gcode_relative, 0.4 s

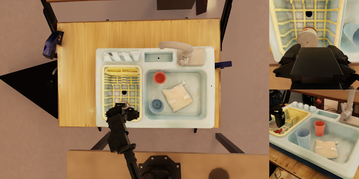R 252 100 119, 0 0 -100, -4 -100 0, 51. Camera 346 -15 913, -2 10 -99, -4 -99 -10

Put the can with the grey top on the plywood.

G91 G1 X0.3 Y-0.2 Z-10.6 A-0.2 B-0.7 C0.6 S51.4
